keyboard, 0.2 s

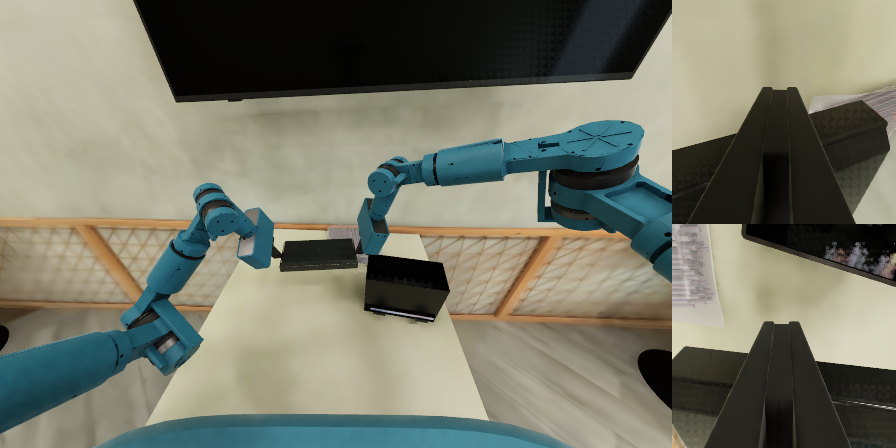R 77 485 541, -21 97 16, 6 18 -98, 0. L -184 487 521, 24 89 38, -6 -38 92, 0. Base. Camera 684, 0 58 82, 100 0 0

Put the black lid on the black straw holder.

R> r1 w1 B -2 -9 -1.1
